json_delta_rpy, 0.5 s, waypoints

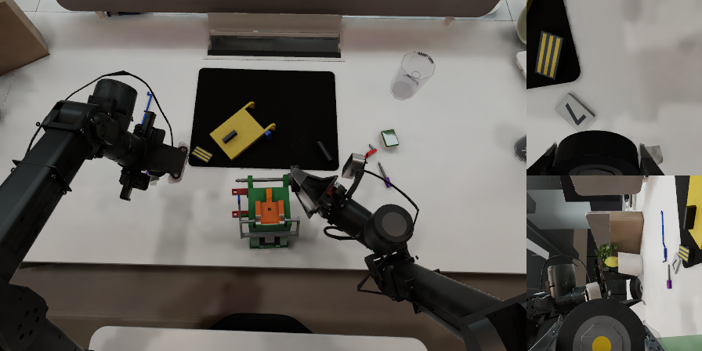R 362 -59 157, 58 82 -1, -2 -1 -100, 50. L 406 226 104, 14 -19 -97, -96 20 -18, 49. Camera 143 -4 756, 35 1 -94, 4 -100 0

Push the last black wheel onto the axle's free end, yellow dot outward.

{"right": {"position": {"x": 0.5, "y": -0.1, "z": -0.1}, "rotation": {"roll": 0.0, "pitch": 0.0, "yaw": -0.1}, "grip": 0.10}, "left": {"position": {"x": -27.5, "y": -52.3, "z": 54.2}, "rotation": {"roll": -34.2, "pitch": -9.2, "yaw": 3.9}, "grip": 0.09}}
